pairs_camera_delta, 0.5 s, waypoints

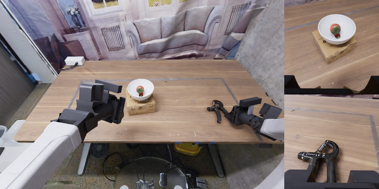R 480 121 745, -22 -31 93, 97 -17 17, 17. L -106 85 571, 32 -10 94, 92 26 -29, 47. Camera 645, -2 -68 -73

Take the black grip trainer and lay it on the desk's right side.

R: position x=+8 y=-5 z=+3 rotation rx=+0.5 ry=+0.1 rz=-0.1 grip=+29 | L: position x=+0 y=+2 z=+2 rotation rx=-0.5 ry=-0.1 rz=+0.1 grip=-1
